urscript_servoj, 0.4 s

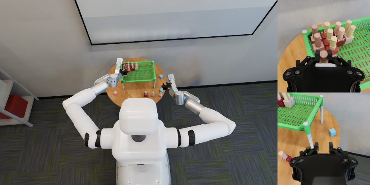R joints 44 67 -66 -113 80 17 -28, 508 -219 185, 80 23 -56, 28 -96 0, 23. L joints -75 41 91 -86 -94 17 31, 637 128 214, 80 -22 -57, -26 -96 0, 15. Camera -194 -13 1340, 48 1 -88, -1 -100 -2
servoj([0.7604, 1.1607, -1.1450, -1.9804, 1.4020, 0.2912, -0.4963]) # right
rq_move(171) # right
servoj([-1.3140, 0.7113, 1.5939, -1.4955, -1.6322, 0.2928, 0.5393]) # left
rq_move(202) # left

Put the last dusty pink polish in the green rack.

rq_move(169) # right
servoj([-1.3100, 0.6929, 1.5973, -1.4625, -1.6254, 0.2866, 0.5239]) # left
rq_move(255) # left
